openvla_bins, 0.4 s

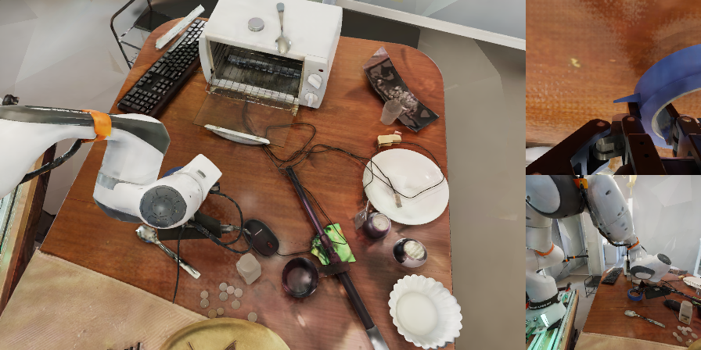R -171 27 873, -3 -6 100, -100 1 -3, 21. Camera 836, 0 -45 -89

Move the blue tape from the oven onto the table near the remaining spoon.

127 134 136 128 128 128 0
